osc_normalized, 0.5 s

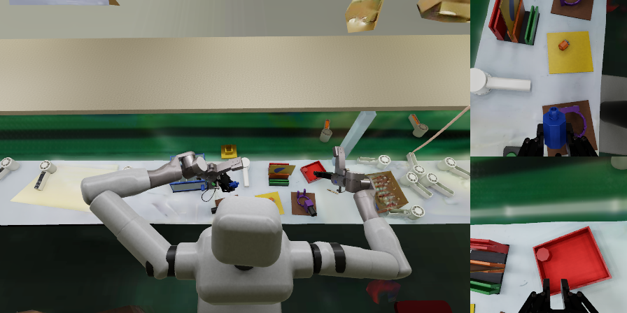R 463 -389 76, 56 30 -77, 9 -95 -31, 15. L 360 36 162, 6 -54 -84, -99 -15 2, 28. Camera -139 25 1234, 52 -1 -85, -1 -100 0

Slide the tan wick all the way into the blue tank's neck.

[-0.151, -0.171, -0.010, -0.266, 0.165, 0.463, 0.60, 0.000, 0.000, 0.000, 0.000, 0.000, 0.000, 1.00]
